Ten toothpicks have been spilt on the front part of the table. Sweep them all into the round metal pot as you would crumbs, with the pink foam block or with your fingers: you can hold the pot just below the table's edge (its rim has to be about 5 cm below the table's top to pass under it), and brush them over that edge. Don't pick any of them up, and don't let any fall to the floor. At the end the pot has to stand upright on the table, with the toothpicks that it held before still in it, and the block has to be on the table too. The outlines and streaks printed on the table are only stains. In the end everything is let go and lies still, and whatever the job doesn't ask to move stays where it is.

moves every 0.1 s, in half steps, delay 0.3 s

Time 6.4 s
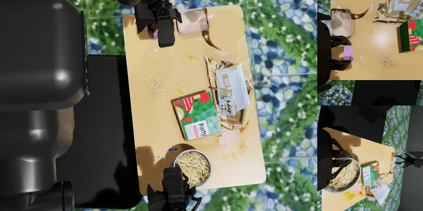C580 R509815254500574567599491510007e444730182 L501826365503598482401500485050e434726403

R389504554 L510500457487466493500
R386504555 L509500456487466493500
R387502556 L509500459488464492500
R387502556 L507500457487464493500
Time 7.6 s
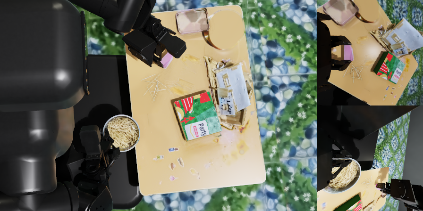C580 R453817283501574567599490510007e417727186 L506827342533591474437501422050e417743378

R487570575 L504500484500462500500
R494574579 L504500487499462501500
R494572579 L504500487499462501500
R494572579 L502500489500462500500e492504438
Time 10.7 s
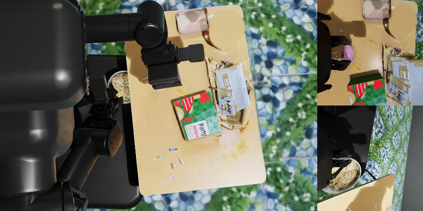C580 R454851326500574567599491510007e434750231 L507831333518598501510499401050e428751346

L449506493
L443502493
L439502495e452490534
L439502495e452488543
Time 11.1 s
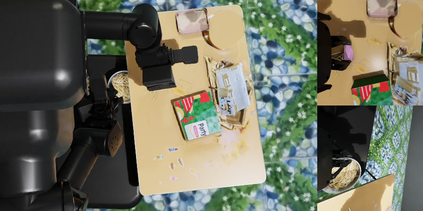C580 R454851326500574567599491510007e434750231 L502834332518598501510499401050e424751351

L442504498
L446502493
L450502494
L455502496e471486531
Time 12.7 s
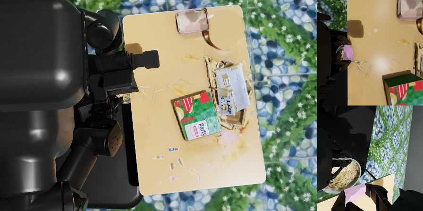C580 R454851326500574567599491510007e434750231 L474834329517598501510499401050e402743364

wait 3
L503490500
L506482500
L531474499
L551470498
R501500496e515500490 L585478495
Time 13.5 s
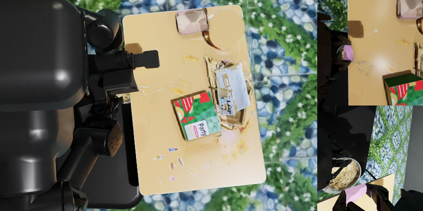C580 R454851326500574567599491510007e434750231 L474833330517599501510500400050e403744364

R500500492e518500484 L602492491e589528490
R504500481 L609498487e603524493
R505500477 L607502485
R505500474 L590508483
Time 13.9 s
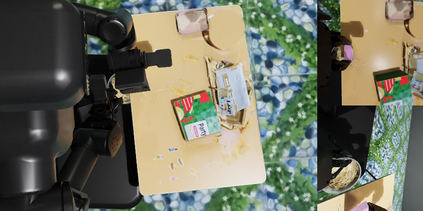C580 R454851325500574567599492509007e435750229 L486829329517599501510500400050e411747361

R502500474 L573514486
R502498480 L535522492e549498513
R501498487e511498483 L508524494e523496522
R501498496e514500488 L479522499
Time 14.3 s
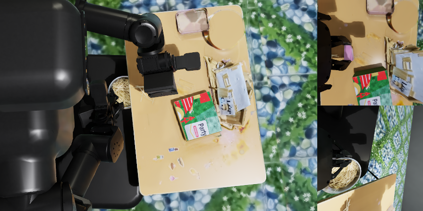C580 R454852321500574567599491510007e436750225 L505830326517598501510500401050e429750359

L464512494
L449506493
L439504492
L436502492e455492524
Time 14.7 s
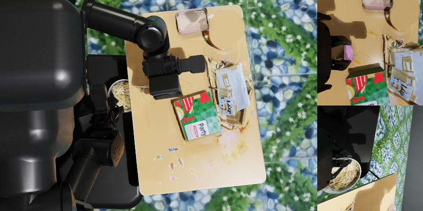C580 R454851318499574567599492510007e437749223 L507834325518598502510500401050e433750361

L435502491e457490525
L437502491
L439502489
Re513500495 L446502493
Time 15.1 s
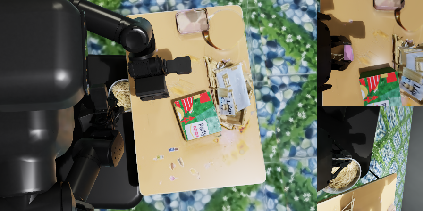C580 R454851318500574567599491510007e438749222 L496834325518598501511500401050e424749364

Re515500495 L452502493
L455500493
L456500494
L459502494
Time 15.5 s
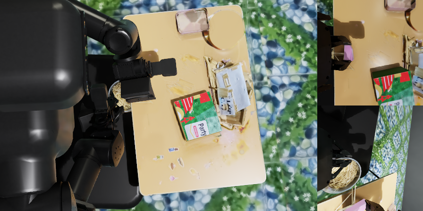C580 R455851318500574567599492510007e438749222 L486834323518598502510500401050e416747366

L462502494
L470500494
L477500495
L487500496
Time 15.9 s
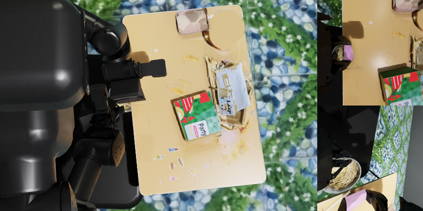C580 R455851318500574567599491510007e439749222 L479834323518598502510500401050e411745368

L493500496
L497500497
hold
hold
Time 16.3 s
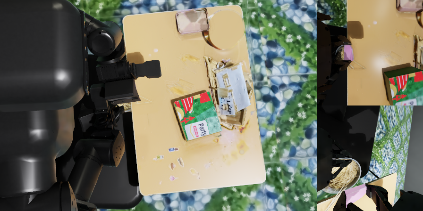C580 R455851318500574567599491510007e439749222 L475834322517598502510500401050e408745368

hold
hold
hold
hold
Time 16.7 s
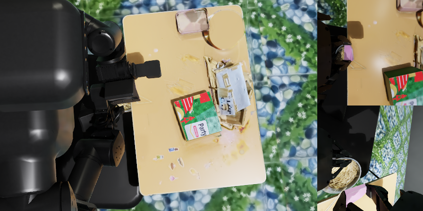C580 R455851318500574567599491510007e439749222 L475834322517598502510500401050e408744368

hold
L503492500
L504484501
L525476499
L542470499
R501500496 L573478484
R501500493 L590490475
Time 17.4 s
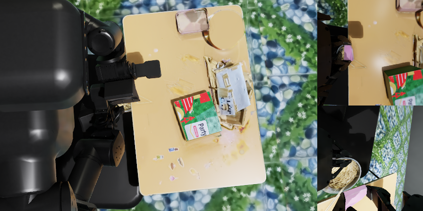C580 R455851318500574567599491510007e439749222 L475832322517599501510500400050e409745368

R502500483 L589500466
R502500477 L582506465
R501500473 L557516474
R499500472e509494476 L536524488e551502501
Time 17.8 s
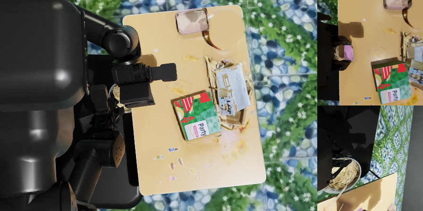C580 R455851317500574567599491510007e440749221 L489829317517599501510499401050e418748363

R499498480e511496480 L504524496e527498518
R501500487 L487520499
L467512497
L456506497
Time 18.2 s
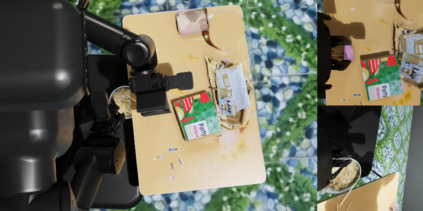C580 R455852312500574567599492510007e440748217 L498832312517598501511499401050e428750358

L450502497
L450500497e472494521
L455502499e477492522
L460502498
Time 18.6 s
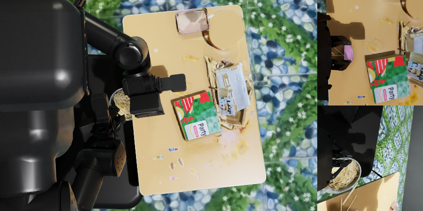C580 R455852311500574567599491510007e441748216 L492834311518598501510499401050e425750361

L463500498
L462500500
L465502500
L466502498
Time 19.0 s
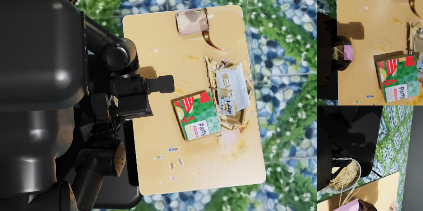C580 R455851311500574567599491510007e441748216 L484834310518598501510499401050e420749364

L476500499
L483500501
L493500502
hold
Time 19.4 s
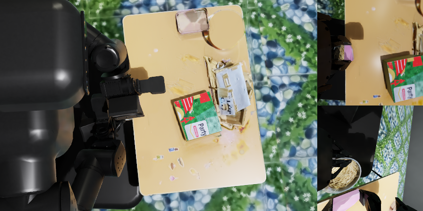C580 R455851311500574567599491510007e441748216 L478834310518598501510499401050e415747365

hold
hold
R491500497 L503498503
R483500495 L506494503
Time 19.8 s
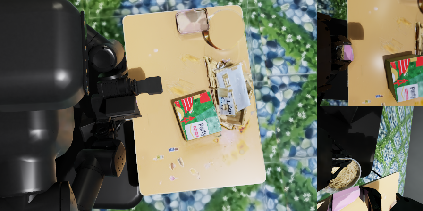C580 R455851311500574567599491510007e441748216 L476834310517598501510499401050e414747365

R460498487 L510490507
R441498483 L516488509
R440492474 L526488522
R447482466 L531488529
R470460450 L535492539
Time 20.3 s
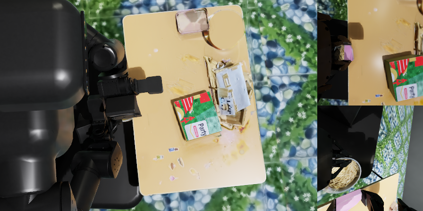C580 R452851309501574567599491510007e439747213 L476833310517599501510499400050e414747366

R484440438 L535496541
R499428431 L537498543
R505422431 L535500544
R506422429 L532502541
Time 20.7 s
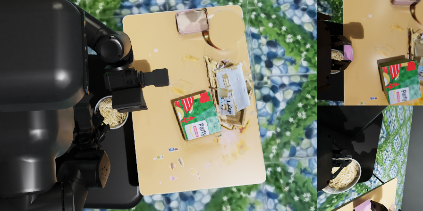C580 R443846301500574567599491510007e435743203 L481831316517599501510499400050e417747368

R506422429 L531502540
R506424429 L525504532
R509424429 L521508525
R531440435 L512510514
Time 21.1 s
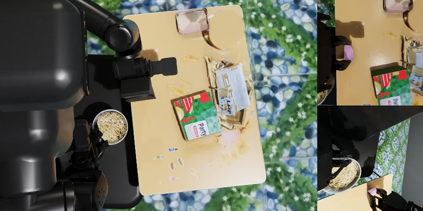C580 R444830286500574567599491510007e434732186 L488831324517599501510499400050e421746372

R552456442 L506510508
R585476453 L503508503500500500532
R606492460 L503504500500500500532
R620498462 L503502500500500500523
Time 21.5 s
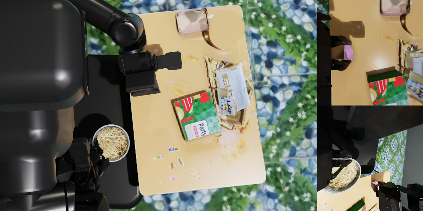C580 R448817273499574567599492510007e438719173 L490833328517598501510499401050e423746374

R620500459 L504500501500500500507
R620500459
R623500459 L503498500
R623500459 L501490499
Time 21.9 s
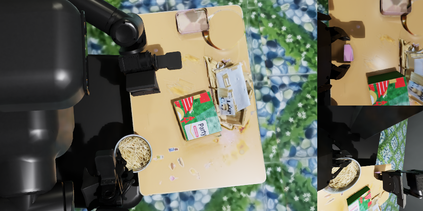C580 R467815265498574568599493510007e444715170 L490834328517599501510500400081e423746374

R622500464 L503480500
R611510472 L504464504501500496500
R603518478 L499454510
R579530489e518544539 L496444516500500492500
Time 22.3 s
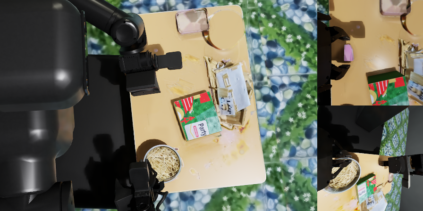C580 R489815257498574567599493511007e451716171 L491833328517599501510500400081e423745375

R564540497e517546543 L499436524501500487500
R537538502 L499440527502500486500
R523532502 L499446524501500484500
R510522501 L498462520500500489500
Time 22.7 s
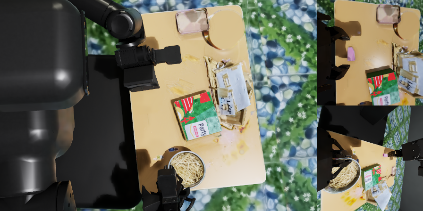C580 R507820253499574567599492511007e456723177 L491823331522598502510500400081e419743378

R501514501 L498474511500500494500
R500506500 L500486506e489498500
L499496501
hold
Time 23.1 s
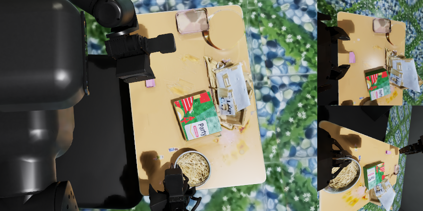C580 R511826253500574567599491510007e458728182 L491814335530595503510500400081e414739384

hold
hold
hold
R500500500500500500514
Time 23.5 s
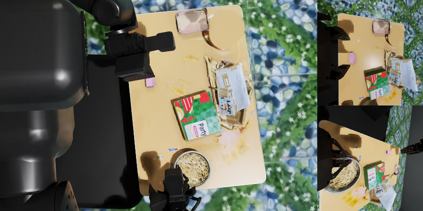C580 R511826253500574567599491510007e458728183 L491813336530595503510500400081e413739384

R500500500500500500506
R500502500500500500522
R500502500500500500517
R500490497500500500512
R500478494
R498454484
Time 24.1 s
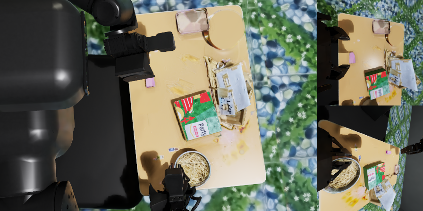C580 R511826254500574567599491510022e458728182 L491813336530595503510500401081e413739384

R498436476
R495422462
R490416452
R490438458
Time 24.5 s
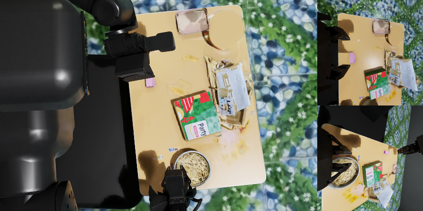C580 R511820252500574568599491510029e457724178 L491813336530595503510500400081e413739384

R492460471
R493482488
R497494494
hold
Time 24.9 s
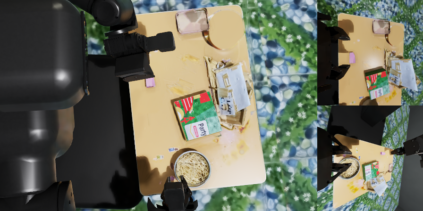C580 R510805244500574568599491510029e456712169 L491813336530595503510500400081e413739384

hold
hold
hold
hold
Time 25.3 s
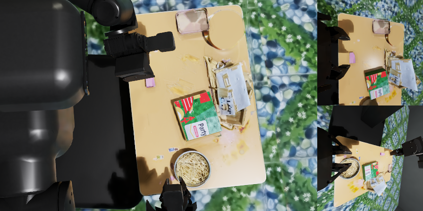C580 R509804244500574568599491510029e455709168 L491813336530595503510500400081e413739384

hold
hold
hold
hold
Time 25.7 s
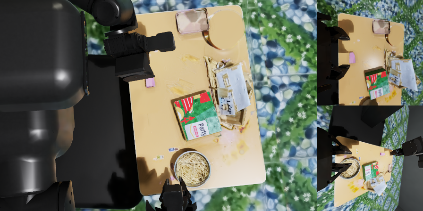C580 R509804243500574568599491510029e455709168 L491813336530595503510500400081e413739384

hold
hold
hold
hold
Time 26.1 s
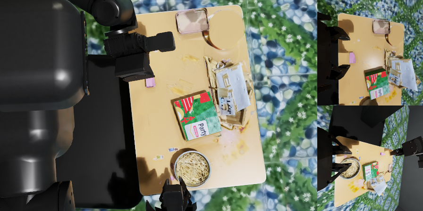C580 R509804243500574568599491510029e455709168 L491813336530595503510500400081e413739384

done
